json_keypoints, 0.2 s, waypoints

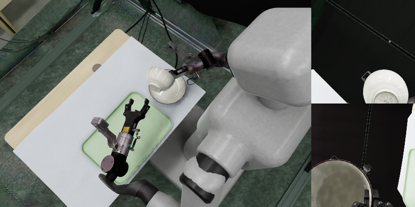R 320 -7 170, 33 93 16, 12 12 -99, 6. L 312 126 217, 40 -91 -10, -72 -38 57, 71. Camera 79 296 1100, 19 -23 -95, -75 -66 0
{"right": {"points": [280.2, -119.0, 150.9, 318.2, -8.9, 182.4, 321.2, -5.7, 157.1]}, "left": {"points": [263.2, 234.8, 228.6, 278.7, 108.2, 242.6, 344.4, 143.0, 190.7]}}

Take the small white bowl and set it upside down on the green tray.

{"right": {"points": [280.2, -119.1, 150.6, 318.5, -8.6, 179.4, 320.9, -6.1, 159.7]}, "left": {"points": [269.3, 190.5, 223.7, 268.9, 64.5, 247.6, 336.8, 86.2, 191.8]}}
